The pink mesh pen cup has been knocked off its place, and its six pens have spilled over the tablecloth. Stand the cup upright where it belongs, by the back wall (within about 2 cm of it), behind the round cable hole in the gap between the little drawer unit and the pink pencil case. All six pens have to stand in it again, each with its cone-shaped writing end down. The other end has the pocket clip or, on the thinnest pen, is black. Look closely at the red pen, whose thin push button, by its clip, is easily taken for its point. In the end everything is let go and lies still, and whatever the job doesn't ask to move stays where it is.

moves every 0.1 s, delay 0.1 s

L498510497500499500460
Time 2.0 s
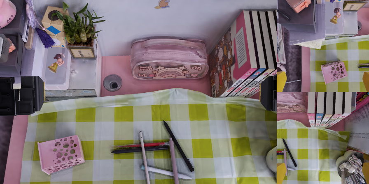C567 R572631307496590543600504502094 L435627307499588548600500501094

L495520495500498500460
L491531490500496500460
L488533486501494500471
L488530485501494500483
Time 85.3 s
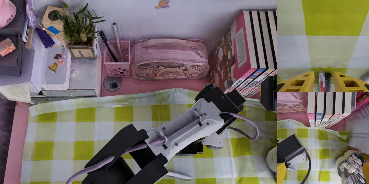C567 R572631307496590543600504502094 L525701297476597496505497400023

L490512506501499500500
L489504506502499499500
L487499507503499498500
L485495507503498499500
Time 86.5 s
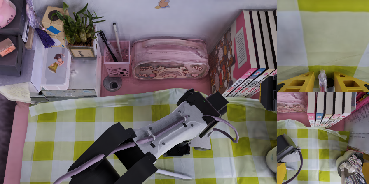C567 R572631307496590543600504502094 L519704298480598498504499400022

L485497505
L487497505
L491498503
L494499502500499501500
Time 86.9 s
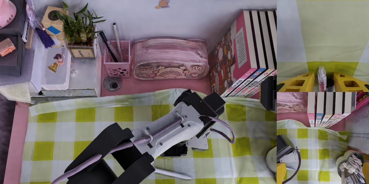C567 R572631307496590543600504502094 L517704297479598498504499400022

L496501501
L497501501
L497501501
L496501501
L496500501
L496501501
L496501501
L496501501
L497500501
L497501501
L497501501
L497501501
L497501501
L497501501
L497501501
L498501501
L498501501
L498501501
L498501501
L501501500499500501500
L504502500499501502500
L508503500
L509503500499501501500
L509503500
L509503500
L507502501
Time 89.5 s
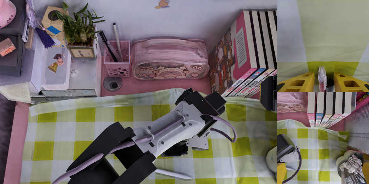C567 R572631307496590543600504502094 L517704297478598497505498400022

L504500502501501499500
L503500503
L503500502
L502500501
L502500501500500499478
L502500501500500499478
L504499500500501499493
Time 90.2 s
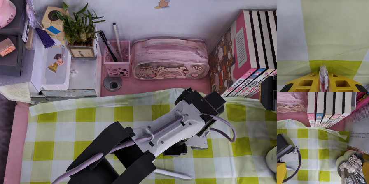C567 R572631307496590543600504502094 L517704298477597498505499400008

L504500499500501499493
L504499500500501499493
L504500499
L504499500
L504499500
L504499500
L504499500
L504499500
L503499500
L503499501
L502499501
L502499501
hold
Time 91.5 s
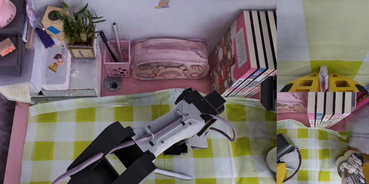C567 R572631307496590543600504502094 L517704298477597498505499400008

hold
L501490500
L501481500
L501465502501499498493
L499453503502498498493
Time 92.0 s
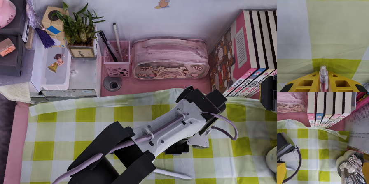C567 R572631307496590543600504502094 L517702298477597497505499400008

L500454506505497495493
L501457509508496493493
L499465507507497494493
L497472506506497496493
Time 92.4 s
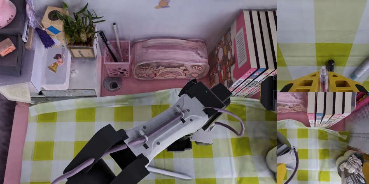C567 R572631307496590543600504502094 L518694299479598498506499400008

L495478504504497497493
L495480504504497497493
L495480504504497497493
L495480504504497498493
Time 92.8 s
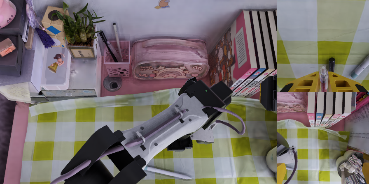C567 R572631307496590543600504502094 L518693299480598499506500400008

L496483503504498498493
L498490502
L498496501
L498500501
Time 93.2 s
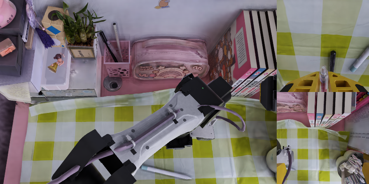C567 R572631307496590543600504502094 L518688300483598502508503400008

L498502501
L498502500
L499502499
L499502499
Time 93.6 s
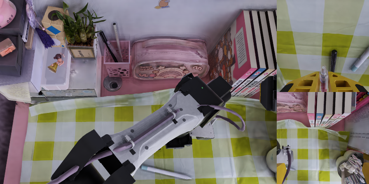C567 R572631307496590543600504502094 L518687300482598502508504400008

L499502499
L499502499
L499502499
L499502499
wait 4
L497483509503498499493
L493466518507495497493
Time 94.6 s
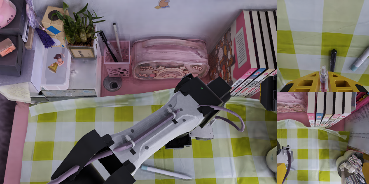C567 R572631307496590543600504502094 L517688300481598502509504400008

L490463523513491495493
L490465525518489493493
L489468522521488493493
L488474520520487494493
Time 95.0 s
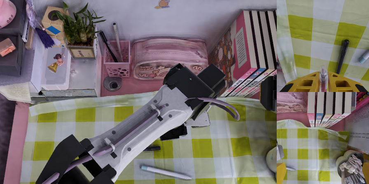C567 R572631307496590543600504502094 L513678306486598513517515403008

L488476520520485494493
L488475521520484493493
L487474521520483493493
L487474521520483492493
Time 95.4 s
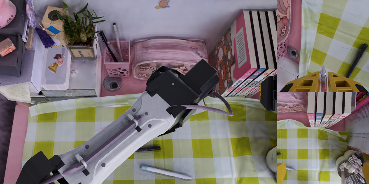C567 R572631307496590543600504502094 L510670312491594532532533411008

L487474521520483492493
L487475521520483491493
L487475521520483491493
L486476521519482491493
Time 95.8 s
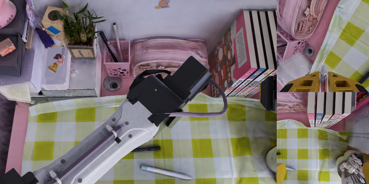C567 R572631307496590543600504502094 L507661319494586550549546426008

L486476520518482490493
L486476520518482490493
L486476519518482489493
L486476519518482489493
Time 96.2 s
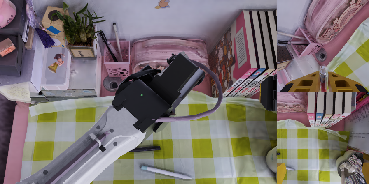C567 R572631307496590543600504502094 L504654325494575566566552446008

L486477519518482488493
L486477520518482488493
L485478519517482488493
L485478518517482488493
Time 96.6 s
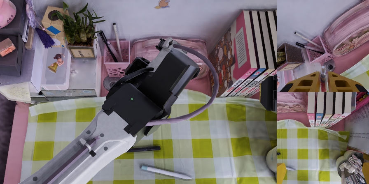C567 R572631307496590543600504502094 L500646332492562578580550468008

L485482519516482488493
L486486520516482489493
L487493522514483490493
L488501523512483491493
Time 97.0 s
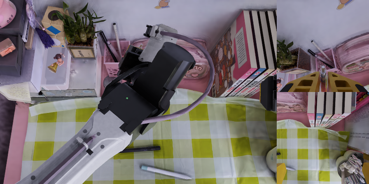C567 R572631307496590543600504502094 L497640338486548587590542491008

L488502524512483490493
L489501523512483490493
L488498522513483489493
L487496523514483488493
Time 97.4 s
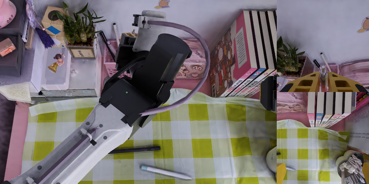C567 R572631307496590543600504502094 L493635345478536591595529512008

L486493527514483488493
L486492530514483488493
L488505526510486492493
L491518519506490495493
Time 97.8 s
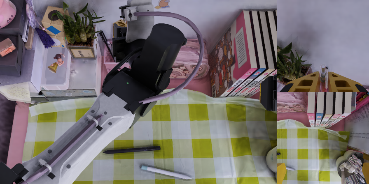C567 R572631307496590543600504502094 L488633352467525591594513531008

L497534511502495498493
L501548505
L503544503497499502493
L503546502496500503493
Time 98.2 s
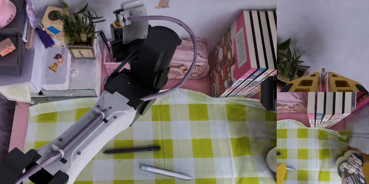C567 R572631307496590543600504502094 L486640355463521591593506536008

L504546501
L502552504494501501493
L499557507489502501493
L499537516490502495493
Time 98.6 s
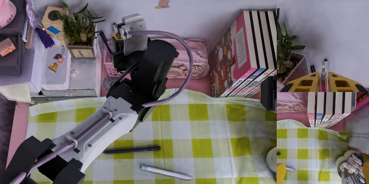C567 R572631307496590543600504502094 L486651355463523590593507536008

L498519523492502490493
L501512525494501488493
L504510524496501488493
L507509513498502492493
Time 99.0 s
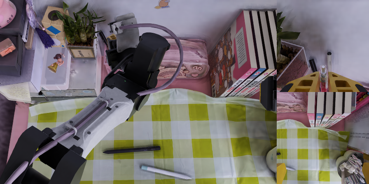C567 R572631307496590543600504502094 L482658359464534587593505536008

L509506504500502495493
L509503502500502497514
L508503502500501498512
L508503502500501498509
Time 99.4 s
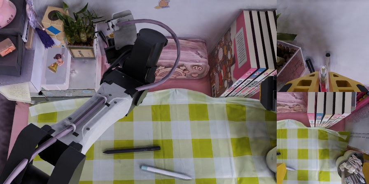C567 R572631307496590543600504502094 L482659360466537587593501536014

L508503502
L508503502
L508503502
L505488500502501498500
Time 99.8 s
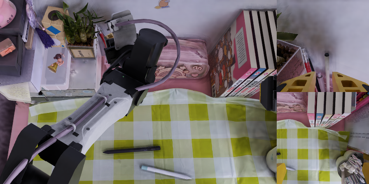C567 R572631307496590543600504502094 L482659360466537587593500537019

L503472499506501497500
L507458492507501496500
L511445485507501496500
L517447476500501494511
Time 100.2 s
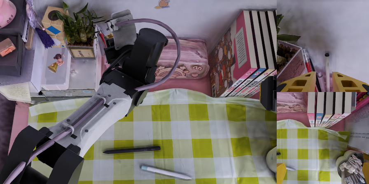C567 R572631307496590543600504502094 L483656359467537587593500536019

L517456471494501491511
L512468480497500491506
L512475484497500489500
L511481483493500491500
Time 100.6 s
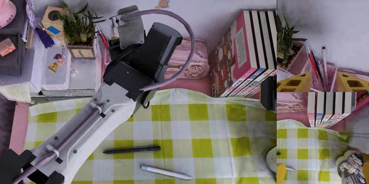C567 R572631307496590543600504502094 L487648350469547583594502534029

L512482482493500490500
L513481488497500490500
L510487490497500492500
L508492490496499494500
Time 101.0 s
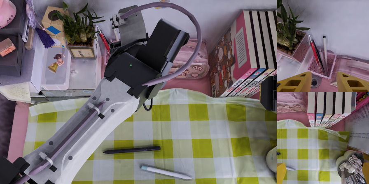C567 R572631307496590543600504502094 L489645345471558576594501534029

L507494491496499496500
L507496493497499496500
L507499494496499497500
L506502494495499498500
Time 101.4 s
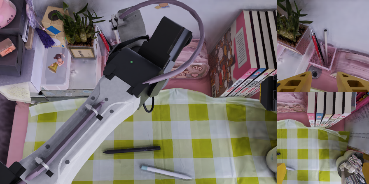C567 R572631307496590543600504502094 L489644341472563572593500536029

L507502496496500498500
L507502499
L506502501
L505501501
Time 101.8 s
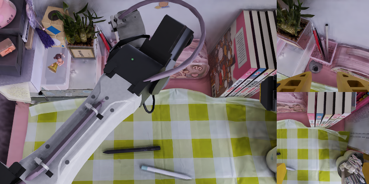C567 R572631307496590543600504502094 L490644339473567569593500536029

L505501501
L504501501
L504501501
L502501501
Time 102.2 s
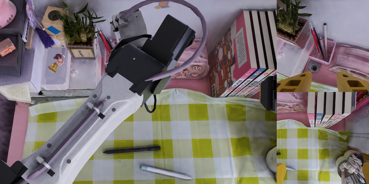C567 R572631307496590543600504502094 L491644339473567569593500536029

hold
hold
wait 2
L503501492499502502500
L506503483498504502500
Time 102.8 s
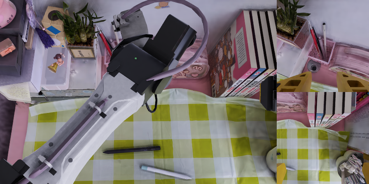C567 R572631307496590543600504502094 L491645339474567569593500536029

L508506477494509505500
L506509473491513507500
L504509472488517508500
L504507473487520508500
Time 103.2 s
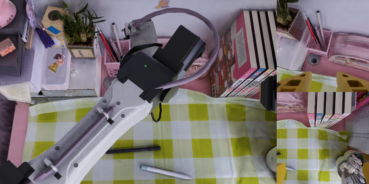C567 R572631307496590543600504502094 L495648334476571566596508527029

L505508474487521508500
L505510474486522508500
L505513474486523509500
L505514475486523509500
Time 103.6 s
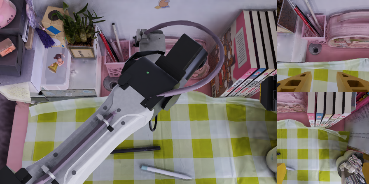C567 R572631307496590543600504502094 L498651328482578560598518507029

L505514475485524508500
L506514475485524508500
L506515475485524508500
L506517475485524509500
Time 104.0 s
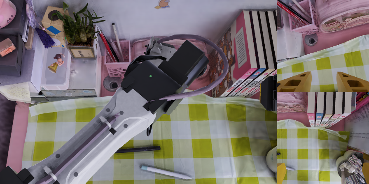C567 R572631307496590543600504502094 L501656322486585551595526482029

L506520476485523509500
L506523476484523509500
L506526477483523510500
L507529478483524510500
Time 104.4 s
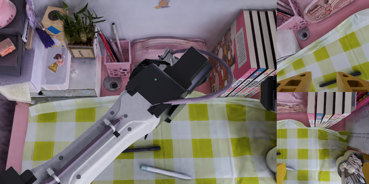C567 R572631307496590543600504502094 L504659316489590542586529459029

L508528479483524510500
L507526479483524509500
L507525479484523509500
L508523481484523508500
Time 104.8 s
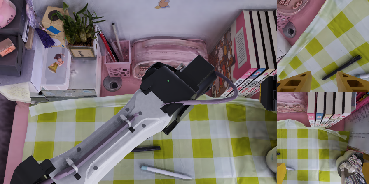C567 R572631307496590543600504502094 L506667311487595529572529437029

L508522482484523507500
L508521484485523507500
L508520484485523506500
L508520484485523506500
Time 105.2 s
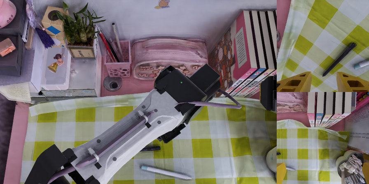C567 R572631307496590543600504502094 L508675306482597517554524419029

L508521484484523506500
L507522485484523507500
L506522485484523506500
L506521486485521506500
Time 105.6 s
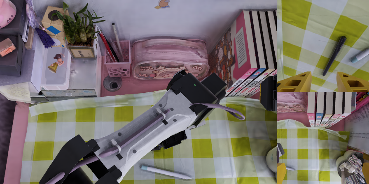C567 R572631307496590543600504502094 L510682301475597506533514407029

L504515489489516503500
L503514492491512501500
L501512493493509500500
L500514493494507501500
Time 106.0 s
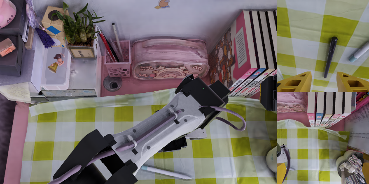C567 R572631307496590543600504502094 L512687299471596501517507402029

L499515493494506501500
L498516492494505501500
L497516492494504501500
L496517491494504502500
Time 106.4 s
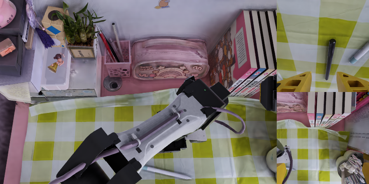C567 R572631307496590543600504502094 L512689298470595500512504401029

L496516491494504502500
L497514491495503501500
L497511492496502501500
L497509493496501500500
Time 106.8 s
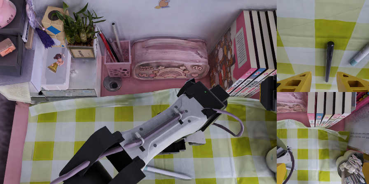C567 R572631307496590543600504502094 L512692298468595499510502401029

L497509493496501500500
L497509493496501500500
L497509493496501500500
L497506495497501500500
L499503497
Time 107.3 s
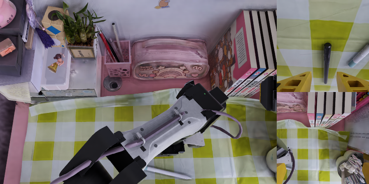C567 R572631307496590543600504502094 L511693296468595498509500400029

L499501498
hold
hold
hold
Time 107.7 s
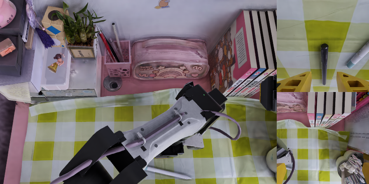C567 R572631307496590543600504502094 L511694296468595496509499400029

hold
L497513498499500502500
L493527494498500503500
L492527493497500504500
L489524496497499504500
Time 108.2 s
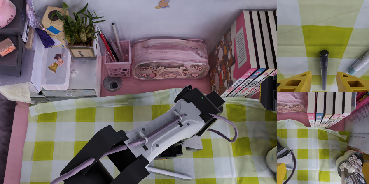C567 R572631307496590543600504502094 L510699295468595496509498400029

L489519501
L491515502
L491512501
L492510502
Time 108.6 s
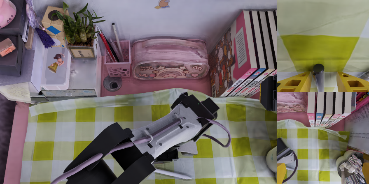C567 R572631307496590543600504502094 L509704294466594495508497400029

L492511501
L491512501
L491513501
L491513501
